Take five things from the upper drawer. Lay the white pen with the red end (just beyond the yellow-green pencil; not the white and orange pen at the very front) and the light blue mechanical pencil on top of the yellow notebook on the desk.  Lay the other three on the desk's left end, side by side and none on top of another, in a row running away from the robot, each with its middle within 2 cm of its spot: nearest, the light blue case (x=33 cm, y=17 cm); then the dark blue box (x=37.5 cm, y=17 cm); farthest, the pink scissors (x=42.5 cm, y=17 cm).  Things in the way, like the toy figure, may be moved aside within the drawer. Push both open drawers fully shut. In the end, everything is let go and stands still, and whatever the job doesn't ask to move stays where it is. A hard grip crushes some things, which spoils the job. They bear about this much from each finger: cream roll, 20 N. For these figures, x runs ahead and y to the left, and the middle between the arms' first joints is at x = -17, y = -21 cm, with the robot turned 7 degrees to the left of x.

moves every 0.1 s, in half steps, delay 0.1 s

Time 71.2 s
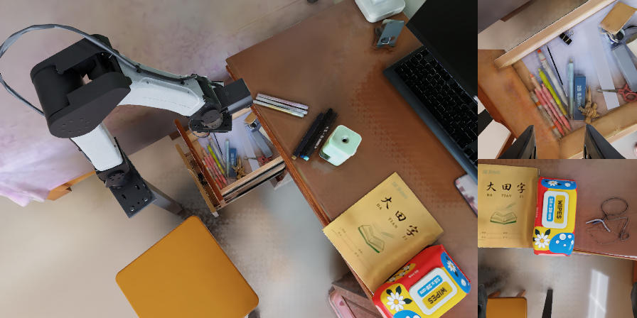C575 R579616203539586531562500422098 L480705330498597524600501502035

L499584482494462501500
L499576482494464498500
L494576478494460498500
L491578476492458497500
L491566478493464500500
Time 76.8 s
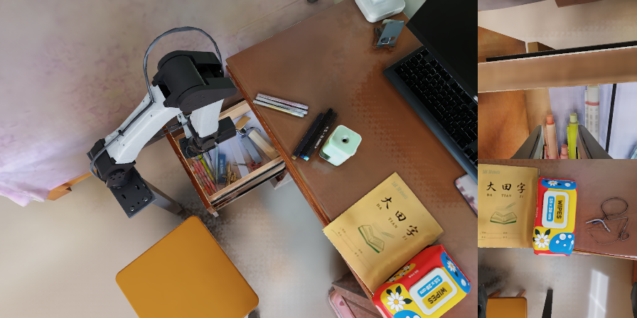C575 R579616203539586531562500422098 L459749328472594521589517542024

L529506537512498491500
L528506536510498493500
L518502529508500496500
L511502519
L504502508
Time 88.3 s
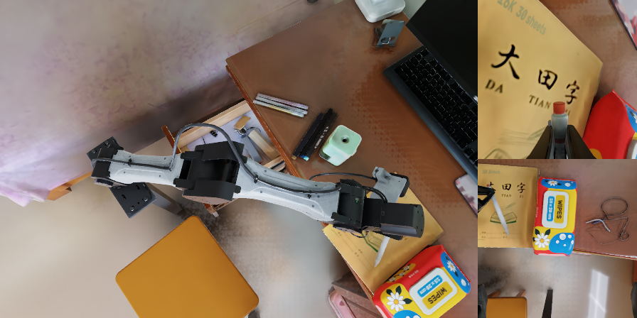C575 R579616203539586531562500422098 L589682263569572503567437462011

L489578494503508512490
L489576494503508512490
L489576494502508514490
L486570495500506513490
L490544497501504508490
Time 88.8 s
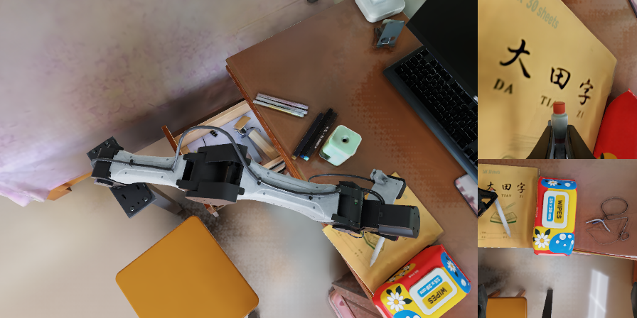C575 R579616203539586531562500422098 L588688263567574503569439460011

L497514498
L504492498
L506490499
L504490498
L504490498
L503490500
L503490500
L504490501
L503492502
L504492501
L502492501
L504492501
L503492500
L503492502
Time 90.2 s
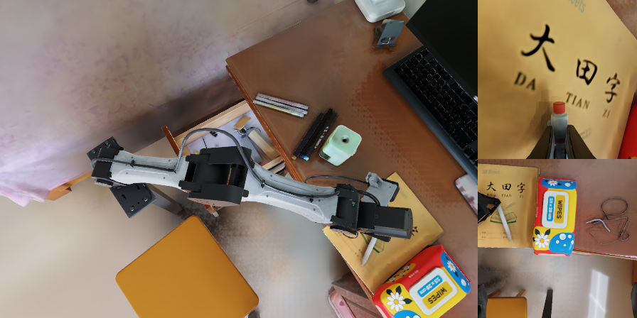C575 R579616203539586531562500422098 L587693262565576502570442459011

L502496501
L502496501
L502496501
hold
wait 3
L499496502500500500518
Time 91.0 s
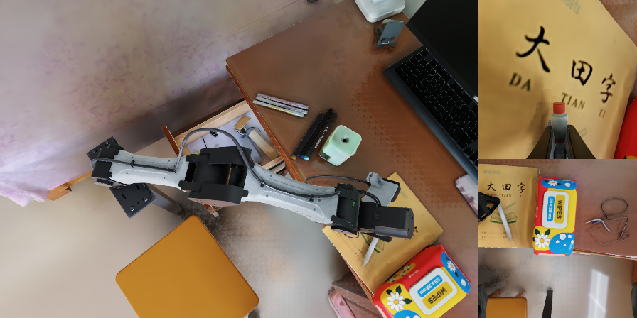C575 R579616203539586531562500422098 L587692262565576502570441459011

L499492502500500500518
L499490502500500500514
L499486502
L499472502
L499460502
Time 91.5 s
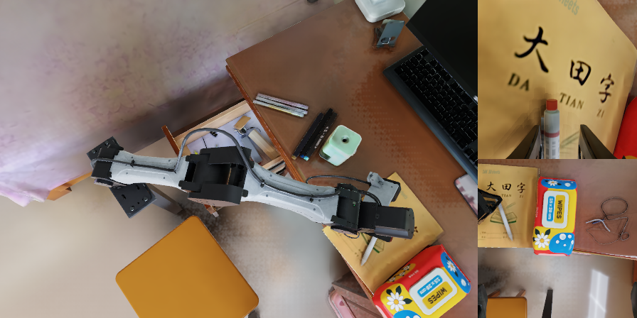C575 R579616203539586531562500422098 L587692262565576502570441459028

L502434501
L502414501
L495396504
L486388509498500493500
L458406518500494500500
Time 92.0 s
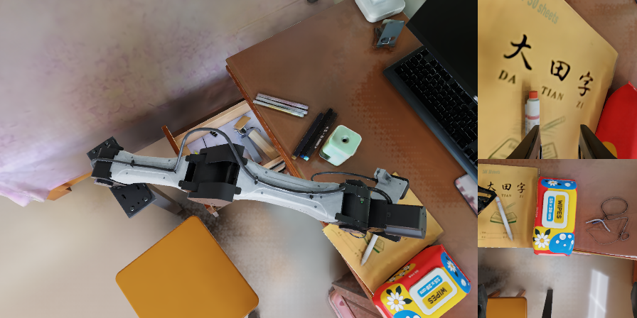C575 R579616203539586531562500422098 L586683262563578502571443458028

L437416530502490504500
L428440535504486508500
L421476540506484512500
L413504544506484515500
L409516546507484518500
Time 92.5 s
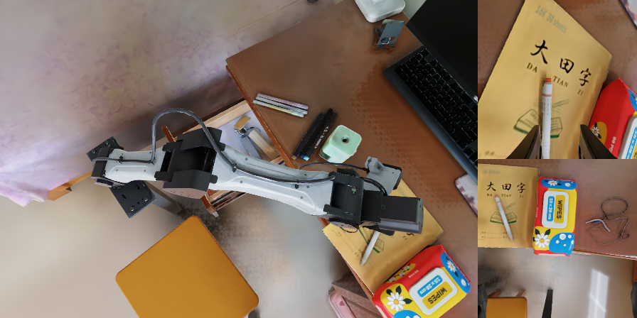C575 R579616203539586531562500422098 L575672266559580507575448461028

L434504537504486511500
L436498537504486508500
L428502541504484508500
L418508545504484511500
L437502540502486507500
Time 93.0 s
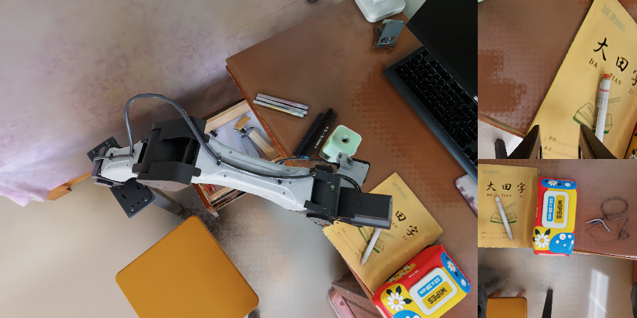C575 R579616203539586531562500422098 L560678272549586513583458464028

L437504543502486507500
L431510548502484507500
L417516555504482511500
L435510549504484508500
L435512549502484507500
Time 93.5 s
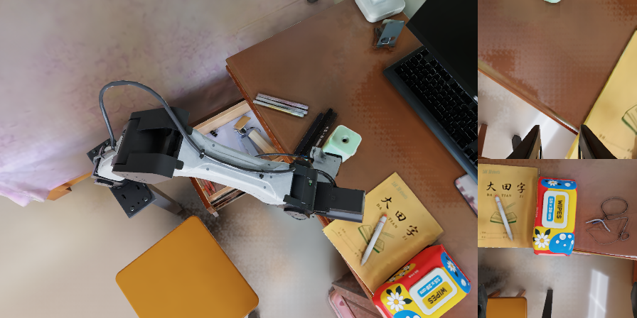C575 R579616203539586531562500422098 L547682277542589518588465468028

L428518551504482508500
L416524557503482512500
L435514549502484507500
L437518550502484507500
L433522552503484510500
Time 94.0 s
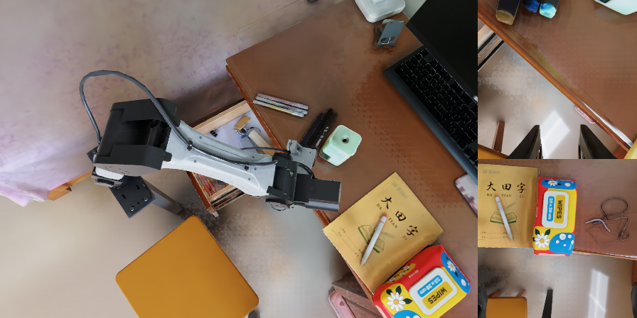C575 R579616203539586531562500422098 L535687283534592522592472473028

L421530558503482512500
L435524549503484510500
L438526548503484510500
L436528551503484510500
L424536560503482512500
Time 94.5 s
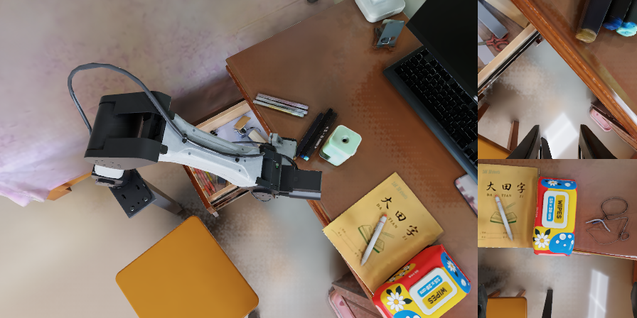C575 R579616203539586531562500422098 L524694290525594525596480479028

L437528550503484510500
L438530548501486511500
L437532550500486510500
L425542558500484513500
L436532547501486511500
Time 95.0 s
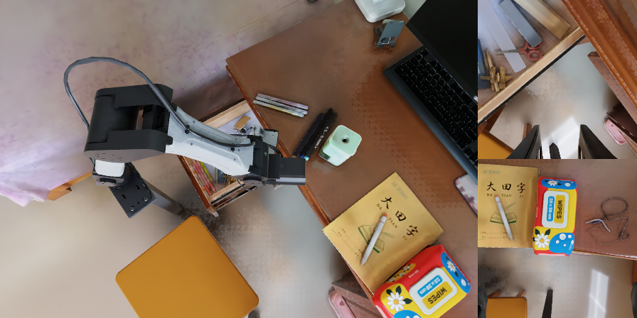C575 R579616203539586531562500422098 L514701299516595527598487487028

L437534543500488513500
L435540546500488513500
L421552553499488517500
L430546542499490517500
L428552538497492520500
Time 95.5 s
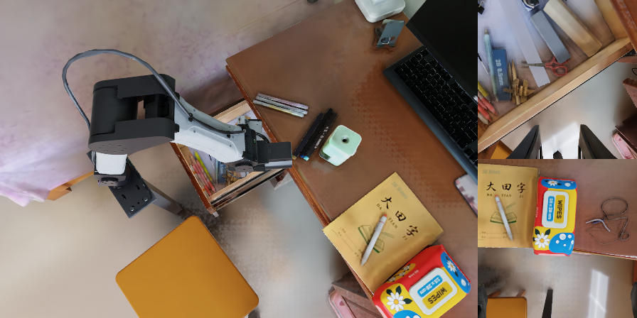C575 R579616203539586531562500422098 L505707308509596528600492496028

L421562540497492523500
L408572548496490525500
L419560534496492522500
L421560530497496518500
L424564533497500513500
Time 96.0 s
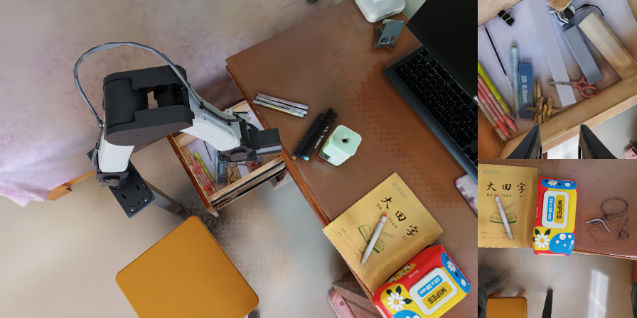C575 R579616203539586531562500422098 L497716316501596528600499503028

L410574539496500515500
L414560527495502516500
L419562521495504516500
L429568521495504514500
L419582524493502515500
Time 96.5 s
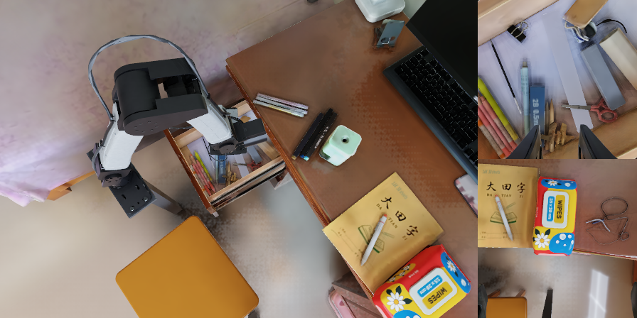C575 R579616203539586531562500422098 L490726324501596529600498504028

L420566512492502517500
L430562502493504515500
L447558497494504511500
L448562496493502512500
L445554493492500514500
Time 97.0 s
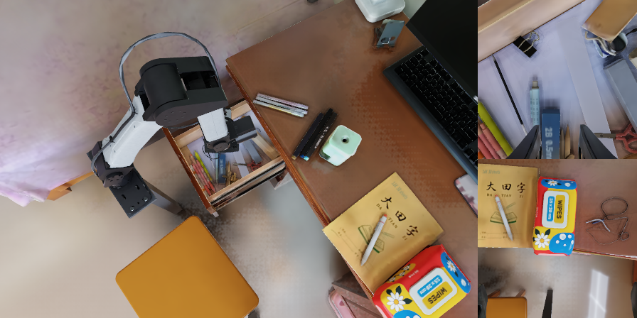C575 R579616203539586531562500422098 L484738329499596529600500503028

L455542496494500511500
L467534497495500506500
L472530497495500506500
L474528495495500506500
L476526495496500505500
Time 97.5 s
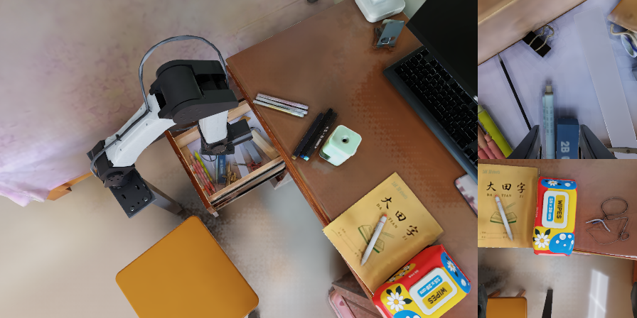C575 R579616203539586531562500422098 L481745329497596528600503502028

L475526496496498505500
L474526495495498506500
L474520495495498506500
L474514495496498505500
L475510493496498505500
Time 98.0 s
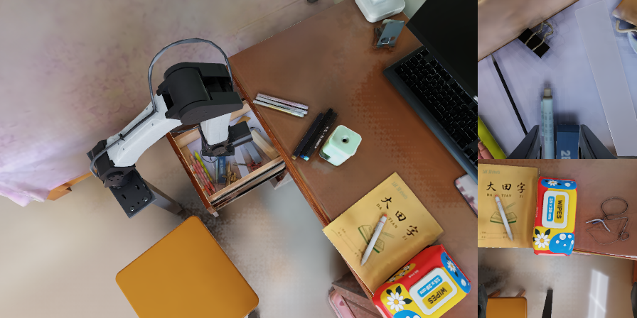C575 R579616203539586531562500422098 L481749329497596528600503502028

L472510494495498506500
L472510494495498506500
L472510494495498506500
L475508493496498505500
L479504494
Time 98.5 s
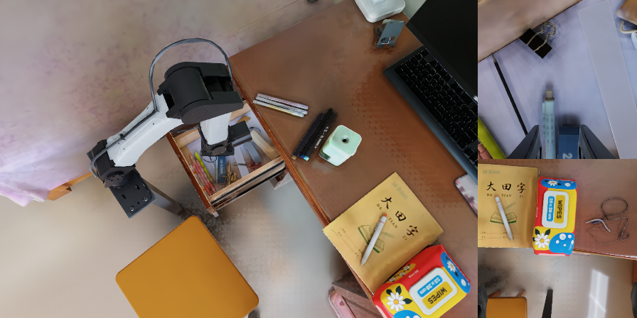C575 R579616203539586531562500422098 L480749329496596528600503503028

L483502492
L491502496
L497500498
hold
hold
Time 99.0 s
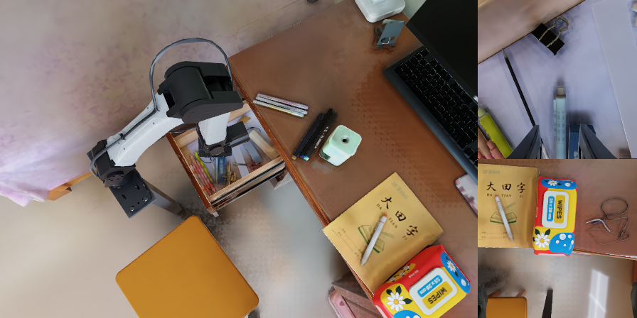C575 R579616203539586531562500422098 L478750328495596527600505503028

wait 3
L502508501
L500516503
L499516502
L502516504
L510514507
L512512507
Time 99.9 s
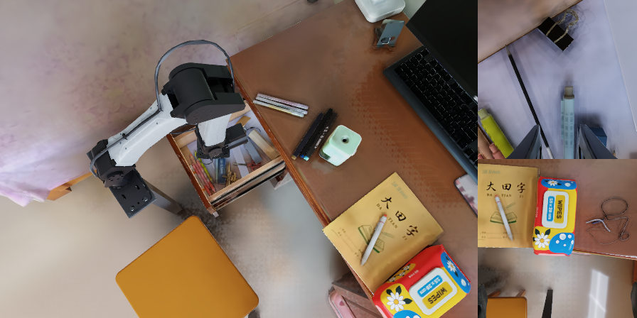C575 R579616203539586531562500422098 L476752327494596526600506503028

L512512507
L514514508
L514514508
L512512507
L512508507
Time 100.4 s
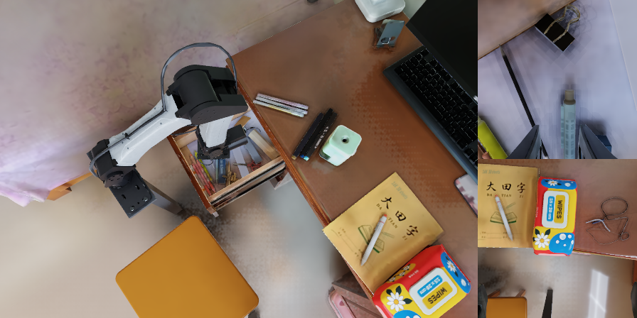C575 R579616203539586531562500422098 L476755327494596526600506503028

L514504508
L514502508
L512502507
L512502507
L511502506
L508500506
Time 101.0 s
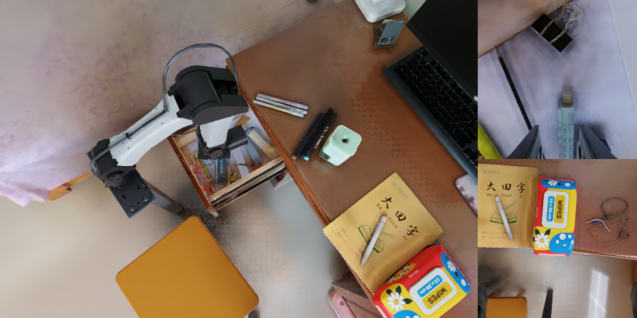C575 R579616203539586531562500422098 L477756328494596527600505503028

L505500504
hold
hold
hold
hold
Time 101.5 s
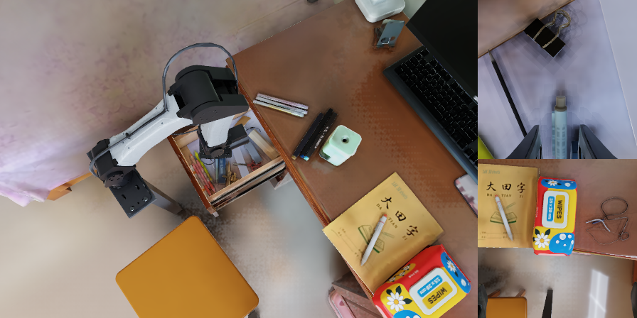C575 R579616203539586531562500422098 L478756328495596527600504503028

hold
L501506498
L501510496
L502514497
L502514497
L502514497
L502512497
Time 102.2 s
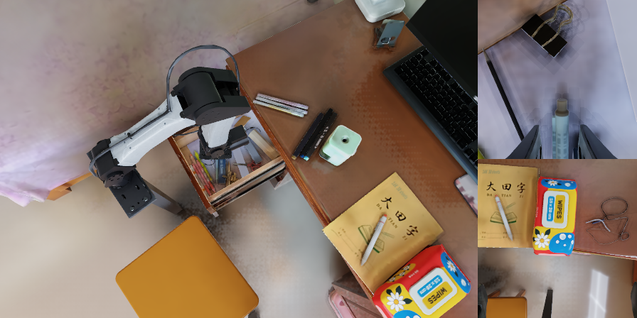C575 R579616203539586531562500422098 L478759328494596527600505503028

L501508498
L501504498
L503502500500500500472
L503502500500502500472
L501500498500500500492
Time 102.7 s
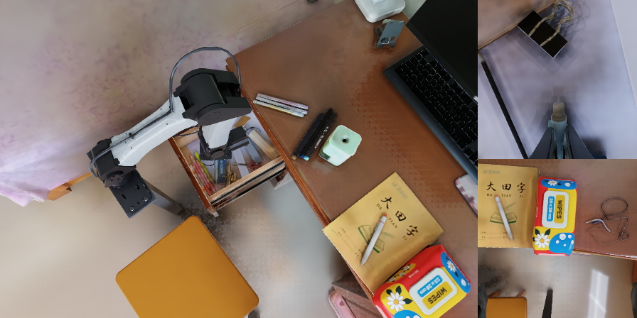C575 R579616203539586531562500422098 L478760328495596527600505503009

L500500497500500500492
L500500497500500500492
L503480500
L504460501
L504440501
L512424504
L520402507503500492492
L517388508503500492492
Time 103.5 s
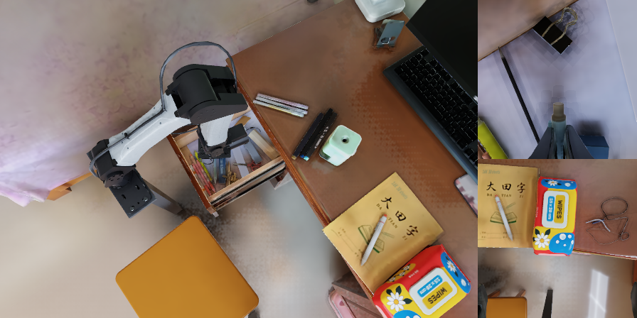C575 R579616203539586531562500422098 L477753328493596526600507503009

L527376498502502491492
L539374489503502490492
L556378470503508482492
L569386452503512477492
L576394437500514477492
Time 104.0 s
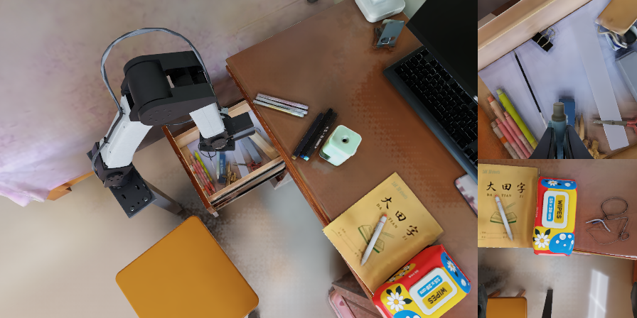C575 R579616203539586531562500422098 L483730326497596527600503499009

L578400431499512479492
L585408434498512476492
L598410441499510472492
L569434462499504479492
L540456480499500484492
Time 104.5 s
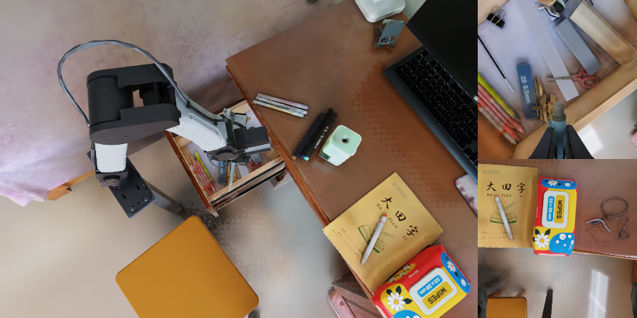C575 R579616203539586531562500422098 L496714314510596526599493487009

L519474492500496490492
L515476494500498493492
L513476493500498493492
L515476494500498493492
L516478495500498493492
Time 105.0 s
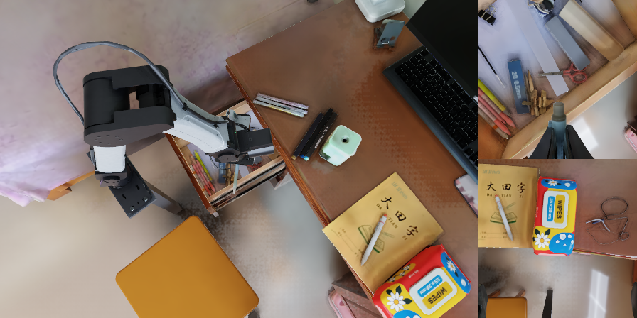C575 R579616203539586531562500422098 L498712312512596525599491488009

L513486500
L506494499
hold
hold
hold
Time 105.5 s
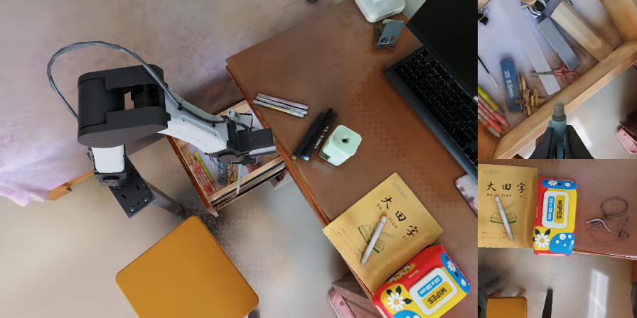C575 R579616203539586531562500422098 L500710312514596525599488489009

L525474481499506494492
L548452461500510490492
L574430443499514482492
L586420437497514480492
L586422437496514482492
L589426437495514481492
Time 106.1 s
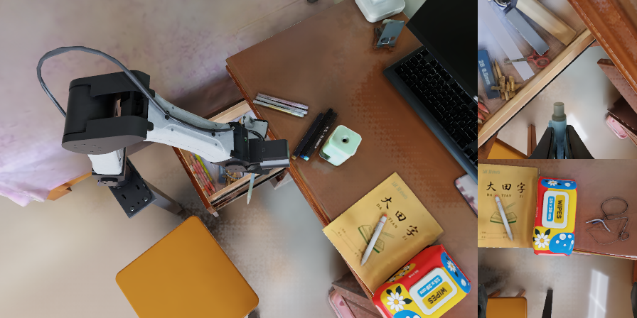C575 R579616203539586531562500422098 L511698302523595524596482480009

L583440445495514484492
L572452452495512486492
L564466459494510491492
L538494474497508498492
L542506474497508500492
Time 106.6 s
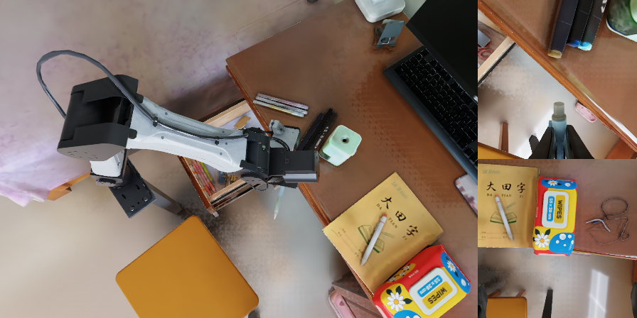C575 R579616203539586531562500422098 L528682291538590519590467472009

L551512473496510502492
L570504465496512499492
L548510474497510500492
L549516475497512500492
L555518474497514500492
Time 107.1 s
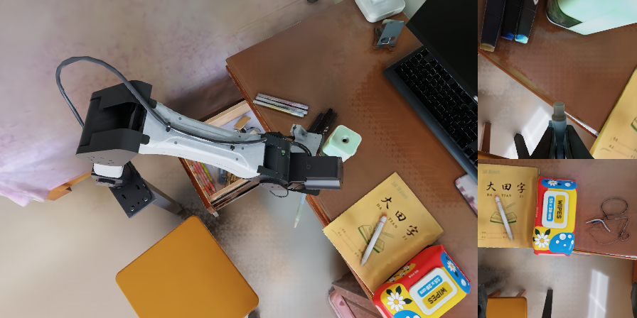C575 R579616203539586531562500422098 L539677286544588515587461470009

L571514469498516499492
L549522475499514502492
L552522474499514502492
L561524473497516500492
L576522470497518498492
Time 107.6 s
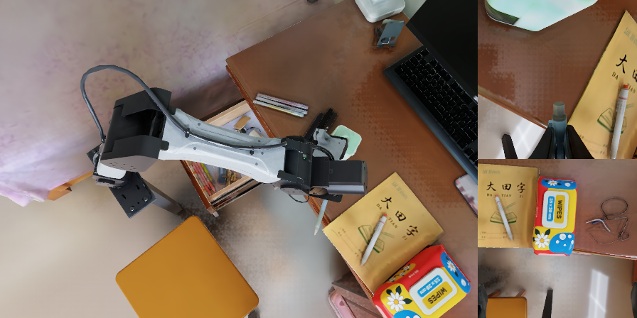C575 R579616203539586531562500422098 L552673282550586510583455466009

L549530475499516502492
L551534473499516502492
L562536472497516500492
L578534467497518498492
L551542476498516503492
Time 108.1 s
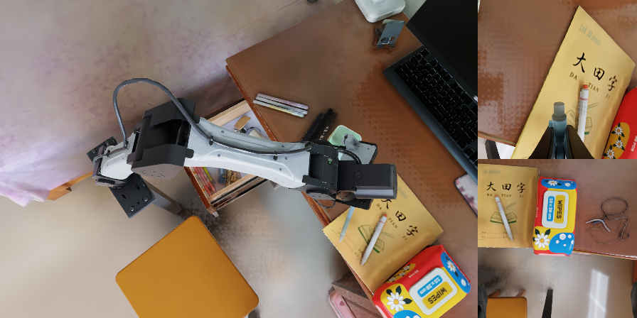C575 R579616203539586531562500422098 L566670277557582504577449462009

L552552474499514504492
L561558473499512504492
L561560473499510504492
L540584478501510508492
L528592483502508507492
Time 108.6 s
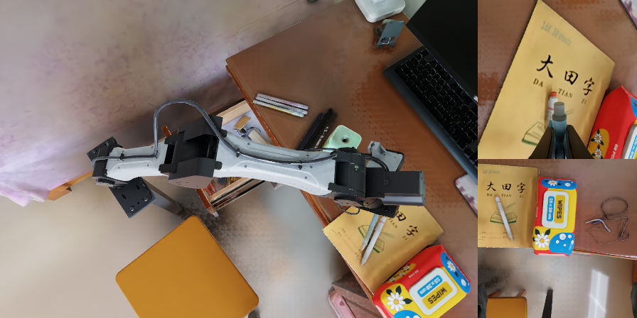C575 R579616203539586531562500422098 L579672272559581500574446460009

L521588489502506507492
L513584493502506507492
L508576496502506504492
L505572496502506504492
L494582498503506510492
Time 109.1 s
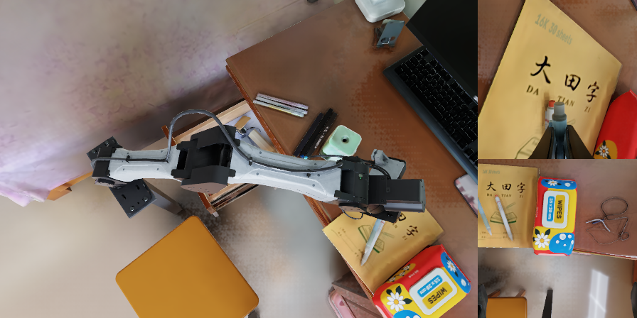C575 R579616203539586531562500422098 L583679270560580499573445459009

L488584499503504512492
L488588499503504512492
L488588499503504512492
L487592500503504515492
L487592500503504515492
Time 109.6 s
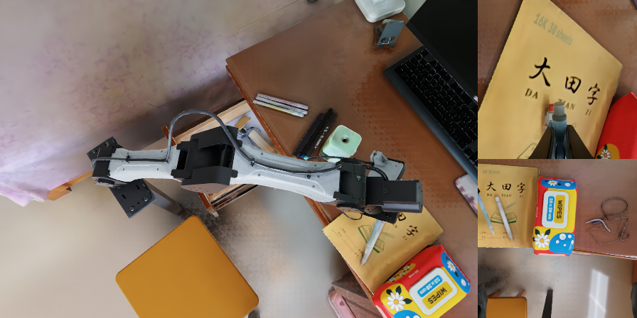C575 R579616203539586531562500422098 L584681270561579499572444459009

L487588500503504512492
L487580500503504512492
L487574500503504512492
L487570500503504512492
L487570500503504512492
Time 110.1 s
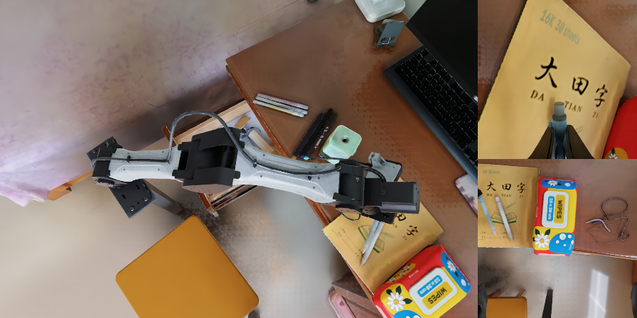C575 R579616203539586531562500422098 L583684270561579499572444459009

L487570500503504512492
L487564500503504512492
L490544500501504508492
L496518499
L503496500
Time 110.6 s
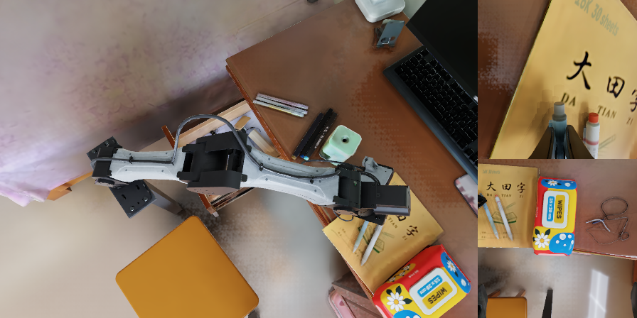C575 R579616203539586531562500422098 L581693270555583499575450457009

L504492501
L504492501
L503492502
L503492502
L503492502
L503492502
L503492502
L503492502
L503492502
L503492500
L503492500
L503492500
L503492500
L503494500
L503492500
L503490500501500498514
L503488500501500498513
L503488500501500498510
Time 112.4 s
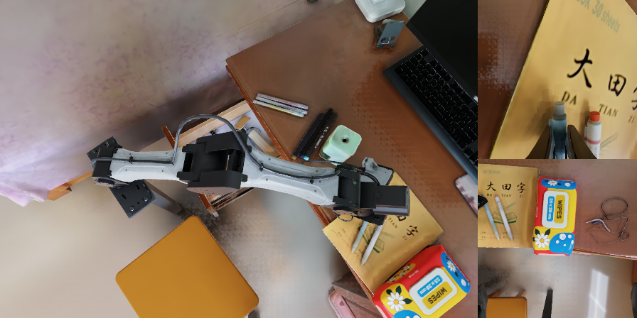C575 R579616203539586531562500422098 L582693270556583498574449457016

L500488503
L499478502
L499464502
L500438503
L502420501
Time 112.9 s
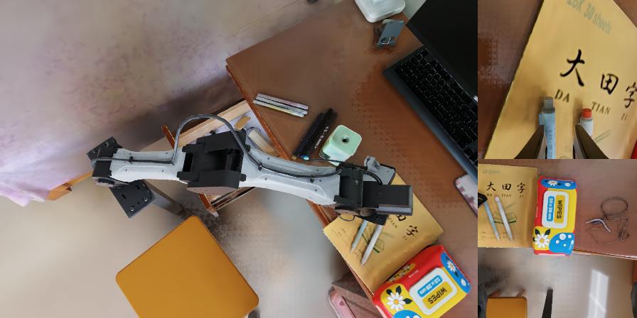C575 R579616203539586531562500422098 L581690270555583499575450457021

L495402504501500496521
L488394506499500494521
L458416516502494501510
L440418522503490502500
L432434523505488504500
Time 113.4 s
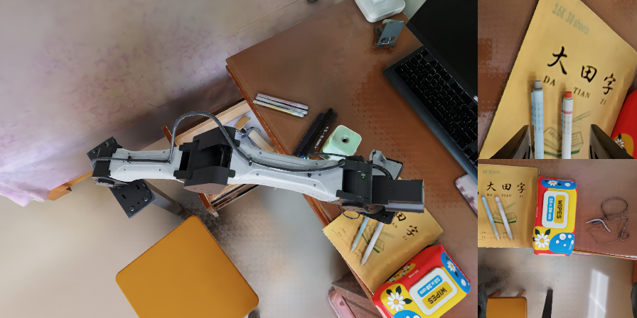C575 R579616203539586531562500422098 L578679271553585499576452457041

L424466530507484508500
L416500534506482512500
L411516538506480515500
L431508531506484509500
L436502531505484506500
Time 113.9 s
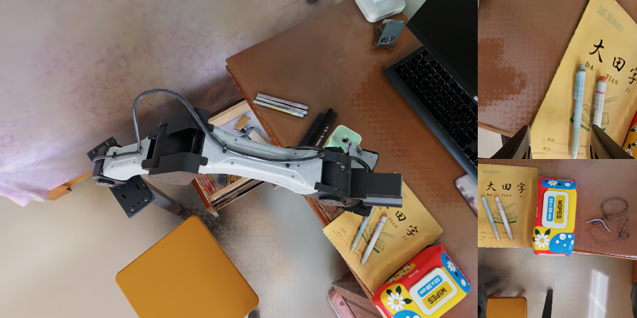C575 R579616203539586531562500422098 L563676275546589504582459460042

L429502534505484506500
L415510538506482509500
L436504534505484506500
L435508539505482506500
L427516543507482508500
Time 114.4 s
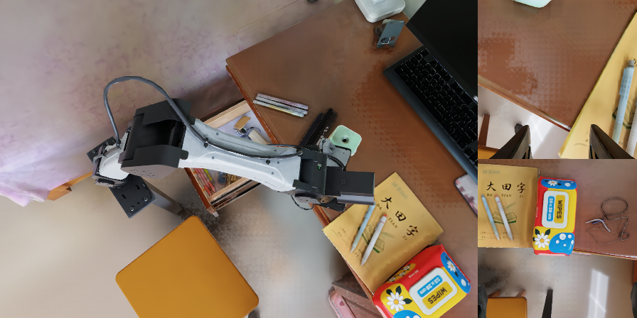C575 R579616203539586531562500422098 L550679278540591508587465464042

L415522548507480510500
L434512543505482506500
L436514544505482506500
L430520545505482506500
L417528550506480509500
